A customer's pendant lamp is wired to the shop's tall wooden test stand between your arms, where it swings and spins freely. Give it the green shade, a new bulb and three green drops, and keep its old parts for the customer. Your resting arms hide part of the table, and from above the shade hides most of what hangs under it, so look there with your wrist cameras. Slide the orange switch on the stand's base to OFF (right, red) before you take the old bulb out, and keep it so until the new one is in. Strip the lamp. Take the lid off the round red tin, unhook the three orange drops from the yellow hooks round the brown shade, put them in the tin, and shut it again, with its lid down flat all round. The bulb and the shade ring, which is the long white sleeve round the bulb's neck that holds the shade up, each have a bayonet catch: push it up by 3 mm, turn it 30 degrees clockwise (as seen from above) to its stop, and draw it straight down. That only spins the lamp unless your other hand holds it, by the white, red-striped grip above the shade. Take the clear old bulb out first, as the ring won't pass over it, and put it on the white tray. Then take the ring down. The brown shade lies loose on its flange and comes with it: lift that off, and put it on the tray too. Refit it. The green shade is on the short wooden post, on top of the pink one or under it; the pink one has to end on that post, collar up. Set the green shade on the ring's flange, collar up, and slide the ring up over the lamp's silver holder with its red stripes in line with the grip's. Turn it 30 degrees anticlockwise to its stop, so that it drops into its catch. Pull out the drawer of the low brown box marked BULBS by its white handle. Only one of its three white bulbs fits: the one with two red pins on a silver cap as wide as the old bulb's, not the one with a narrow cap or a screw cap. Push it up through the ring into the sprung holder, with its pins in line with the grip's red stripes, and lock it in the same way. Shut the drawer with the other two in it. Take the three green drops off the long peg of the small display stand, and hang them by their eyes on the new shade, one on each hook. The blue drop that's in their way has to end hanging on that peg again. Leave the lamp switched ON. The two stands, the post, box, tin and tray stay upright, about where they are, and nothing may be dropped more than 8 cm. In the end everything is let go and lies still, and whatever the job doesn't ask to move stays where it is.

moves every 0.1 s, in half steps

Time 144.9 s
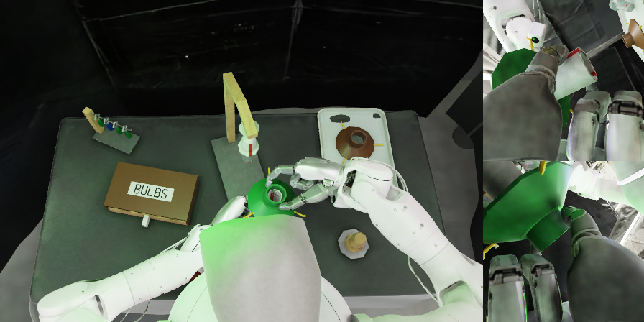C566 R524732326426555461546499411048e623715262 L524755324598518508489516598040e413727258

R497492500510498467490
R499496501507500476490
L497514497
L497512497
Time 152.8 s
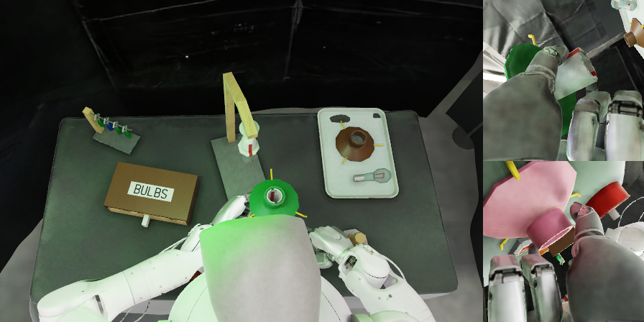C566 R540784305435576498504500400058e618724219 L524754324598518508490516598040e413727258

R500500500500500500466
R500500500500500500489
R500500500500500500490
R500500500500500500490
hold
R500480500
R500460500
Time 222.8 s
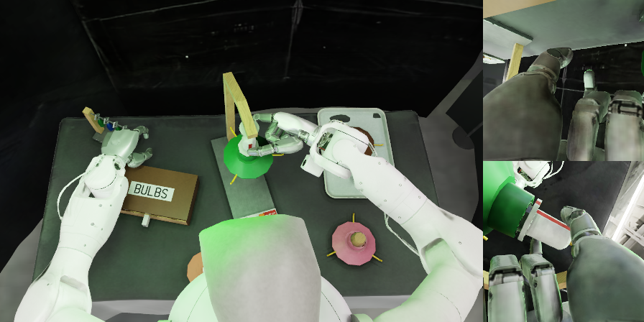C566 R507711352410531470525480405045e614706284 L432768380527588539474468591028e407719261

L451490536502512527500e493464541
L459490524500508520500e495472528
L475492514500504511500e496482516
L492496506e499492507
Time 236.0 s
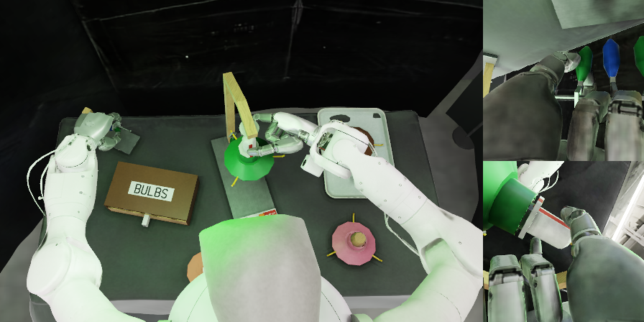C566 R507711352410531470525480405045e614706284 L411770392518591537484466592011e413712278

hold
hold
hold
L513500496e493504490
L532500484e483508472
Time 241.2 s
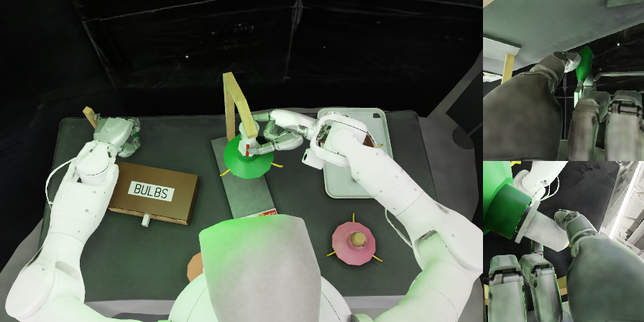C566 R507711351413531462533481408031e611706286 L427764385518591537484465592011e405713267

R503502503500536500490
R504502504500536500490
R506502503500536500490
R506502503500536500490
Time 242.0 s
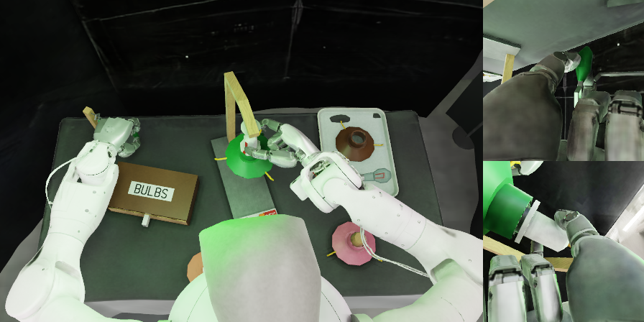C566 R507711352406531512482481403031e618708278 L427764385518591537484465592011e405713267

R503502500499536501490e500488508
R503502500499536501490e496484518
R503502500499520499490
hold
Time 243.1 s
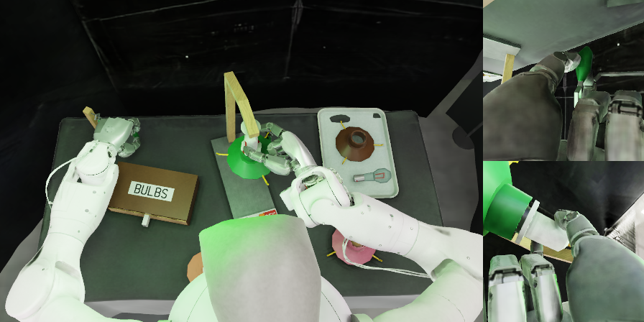C566 R507711352409531529464481409031e617707280 L427764385518591537484465592011e405713267

R501502501500500500520
R501502501500500500520
R501502501500500500513
hold
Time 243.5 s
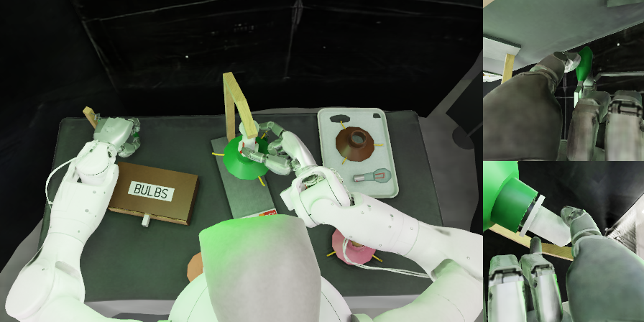C566 R508711352409531529464481409045e617707280 L427764385518591537484465592011e405713267

hold
hold
hold
R500500500500482500500
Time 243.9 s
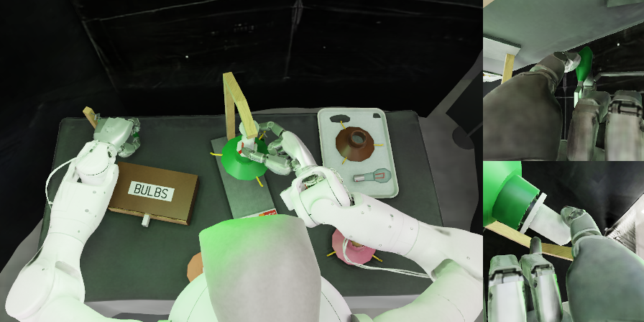C566 R507711352409531526467481408045e618706279 L427764385518591537484465592011e405713267

R499500501500466500500
R499500501500464500500
R500500500500462500500
R500498500500462500500
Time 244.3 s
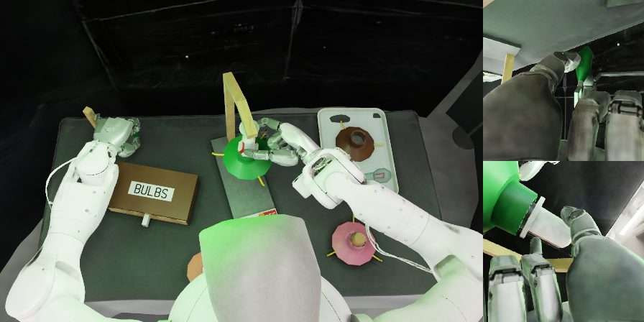C566 R507711352405531500494480402045e618705279 L427764385518591537484465592011e405713267

R499498501500462500500
R497498500500462500500
R497498500500462500500
R497498500500462500500
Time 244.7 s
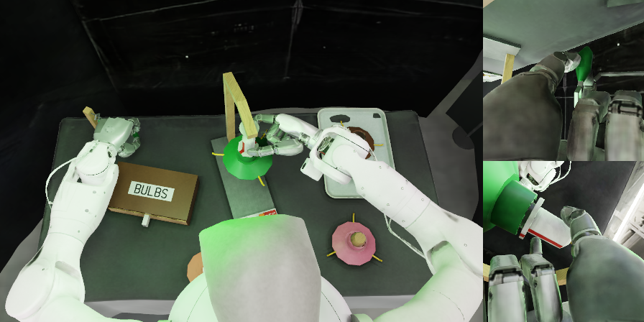C566 R507711352409531473522480404045e615704284 L427764385518591537484465592011e405713267

R497498500500462500500
R497500497500462500500
R496500499500462500500
R496498499501462501500
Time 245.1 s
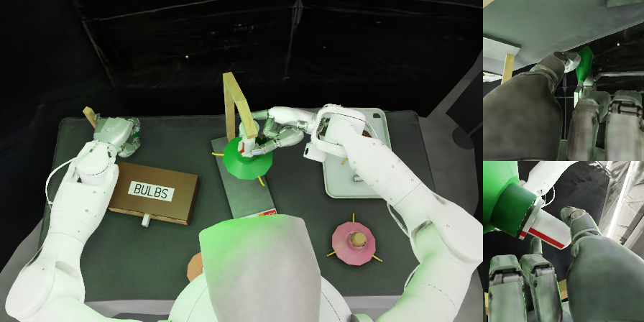C566 R507711352420531448548480415045e607702292 L427764385518591537484465592011e405713267

R496498499501460501500
R496498499500460500500
R494498497500462500500
R496498499500478500500
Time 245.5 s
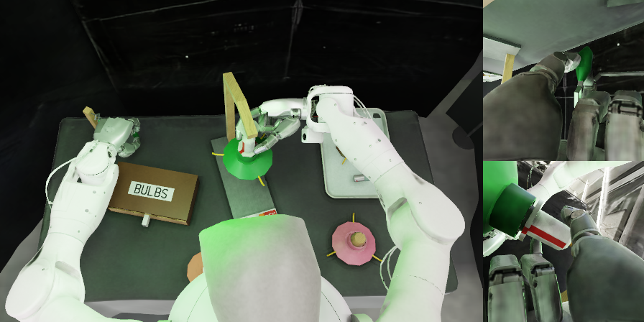C566 R507711351437531429569481431045e596700300 L427764385518591537484465592011e405713267

R496498499
hold
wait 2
L516498496497500497500e501506496
L555488484491502492500e506518489
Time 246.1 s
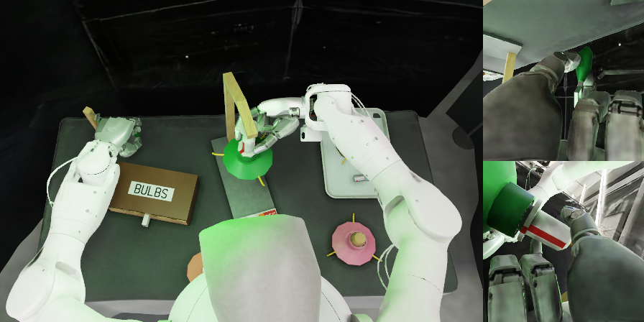C566 R507711351438531428570481432045e594699301 L430763384520591535483467593011e405714266

L593474465489502489500e510530479
L599458451486502492500e513536470
L582450443486502494500e514538469
L556452446489500497500e513532470
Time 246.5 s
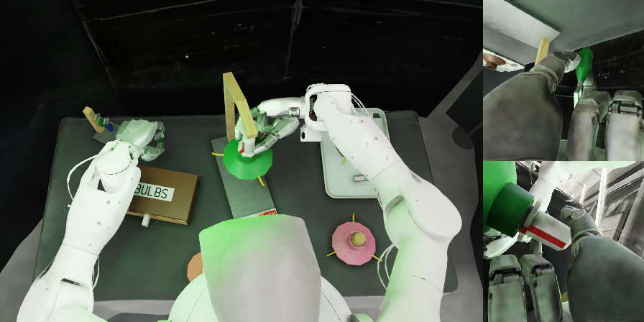C566 R507711351438531428570481432045e594699301 L448753374525593526483478596011e408720261

L528470463493498499500e508520480
L510490487e503508491
hold
hold
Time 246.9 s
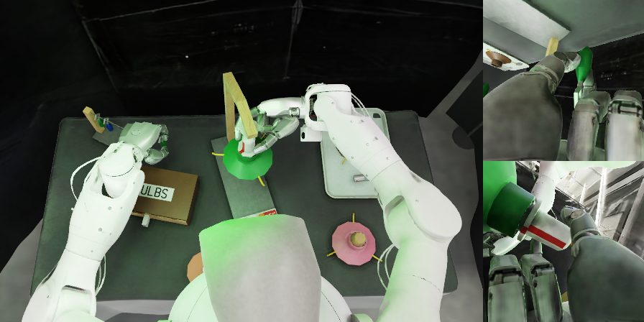C566 R507711351438531428570481432045e594699301 L451751371526593525482479596011e410723259

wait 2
L521498493e508508500
L576486474497504497500e534532500
L626468452494506494500e565558500
L638446437496502493500e586568495
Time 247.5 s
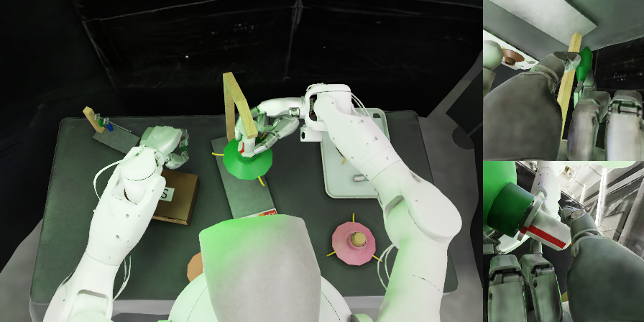C566 R507711351438531428570481432045e594699301 L469745363528594522484482597011e418731259

L615432431499496493500e593564488
L576434440501494493500e585550485
L538456462501496496500e556530488
L511484486e521510496
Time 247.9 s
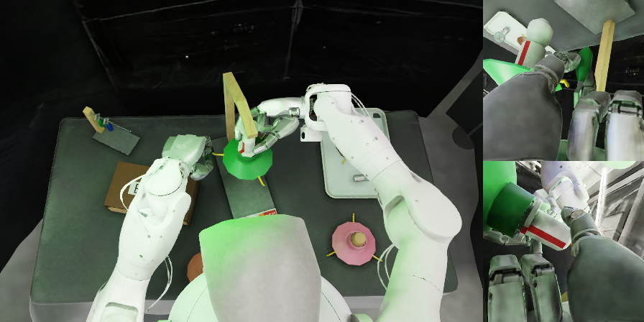C566 R507711351438531428570481432045e594699301 L483734353530593523480483596011e432740256

hold
hold
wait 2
L511510500e506504497
L535528498499502499500e516508496
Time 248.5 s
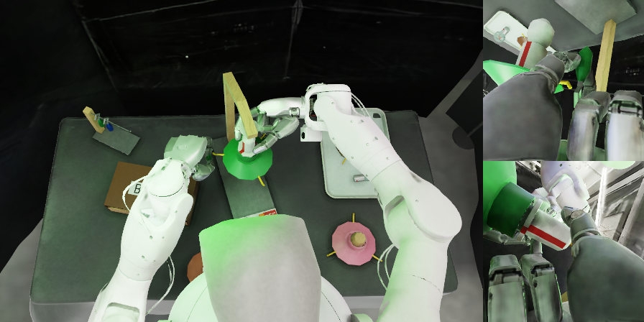C566 R507711351438531428570481432045e594699301 L485736353531592523480483597011e433740256

L541530495499504499500e516508496
L520514497e507504496
L506502500
hold
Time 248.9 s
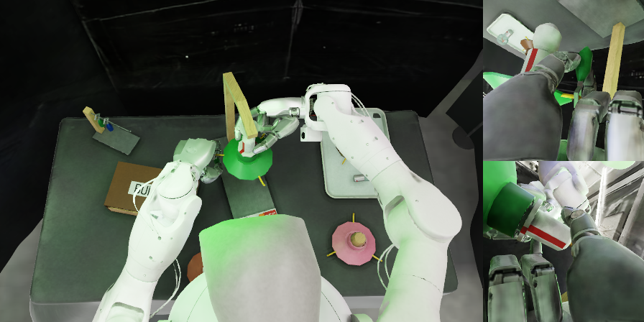C566 R507711351438531428570481432045e594699301 L489739352531592522481483597011e435741256

hold
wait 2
L500500500500502500522
L500500500500502500522
L500500500500500500512
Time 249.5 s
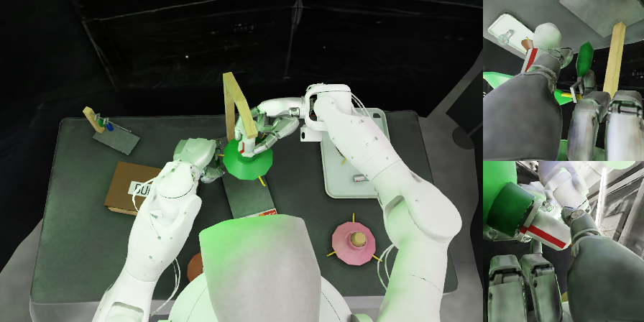C566 R507711351438531428570481432045e594699301 L489739353531592522482483597027e435741256

hold
hold
hold
L487488499
L475474497
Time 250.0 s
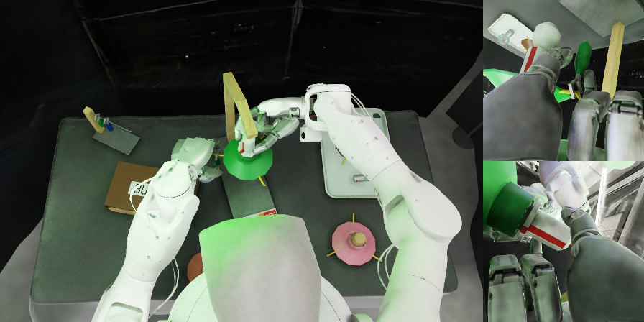C566 R507711351438531428570481432045e594699301 L487737352531592522482484597027e434741256

L465462496
L459456496e469484509
L476474499e475488506
L492492500
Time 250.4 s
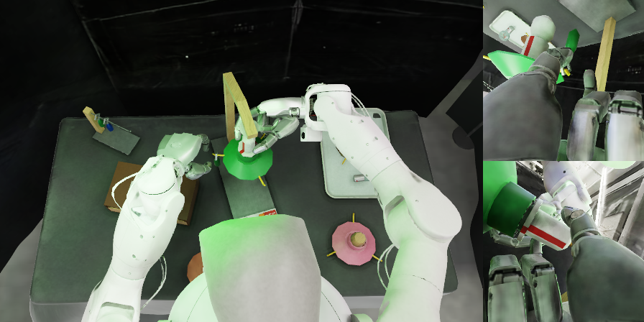C566 R507711351438531428570481432045e594699301 L481731352531592522482483597027e430738257

L500500500
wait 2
L499504507503500503500e492496503
L496520524504504510500e469480514
L481540545507506521500e444458526
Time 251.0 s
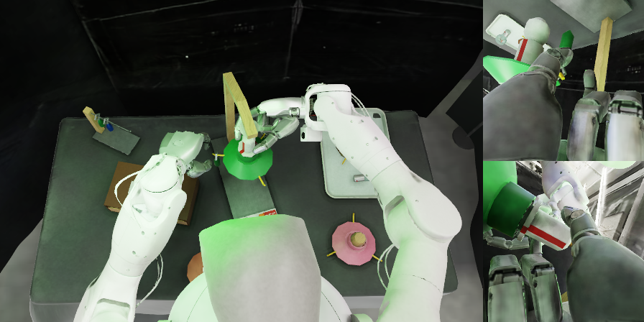C566 R507711351438531428570481432045e594699301 L480734355527593523485480597027e425735259

L452556563512506531500e425440530
L418566568513506538500e417424527
L382564566510502541500e420418519
L360554556509498540500e429420509
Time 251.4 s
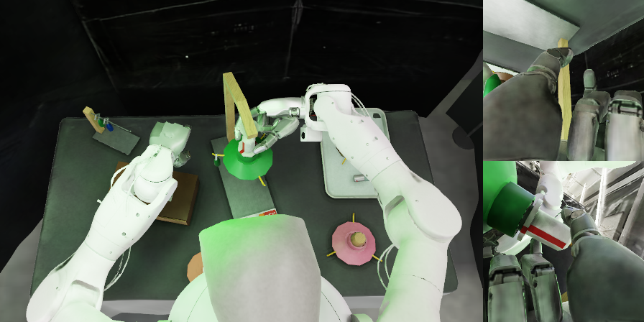C566 R507711351438531428570481432045e594699301 L462748369502595530495470595027e410721264

L367538541507498532500e446434500
L411518522506498520500e467458496
L465504507503500508500e487484499
L493500501
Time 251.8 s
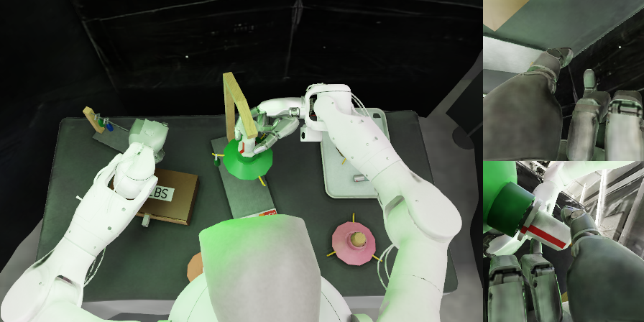C566 R507711351438531428570481432045e594699301 L447751373490594534498466594027e403713264

hold
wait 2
L499506504e500498503
L493520516500506503500e500492511
L486536528501514504500e499482521
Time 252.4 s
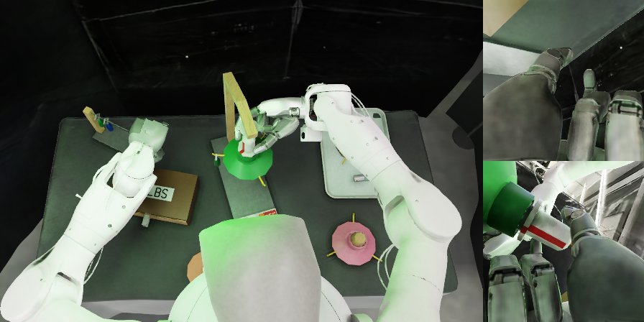C566 R507711351438531428570481432045e594699301 L446755375490594534502466594027e403711266

L472546537503518508500e500474528
L454548541506520514500e500468531
L437542539506520517500e499464533
L422530533504520521500e500462528
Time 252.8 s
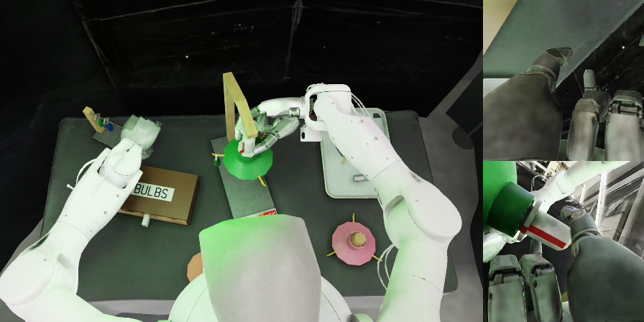C566 R507711351438531428570481432045e594699301 L435765383485591538520465591027e403705272

L418520526504520521500e499466524
L431508519503516517500e500472517
L453502510502508513500e499482510
L484498504e500494503
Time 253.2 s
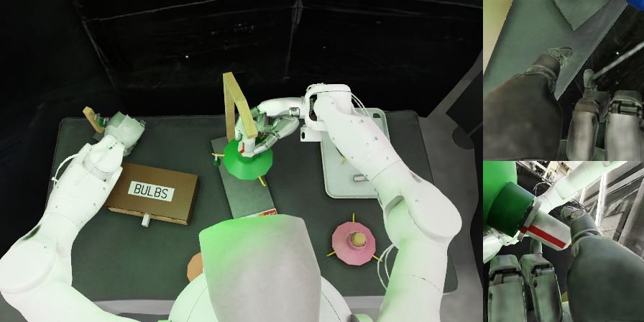C566 R507711351438531428570481432045e594699301 L422767387479588542532466588027e403700275

hold
hold
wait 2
L489506506e504500507
L462512519499504499500e514500520
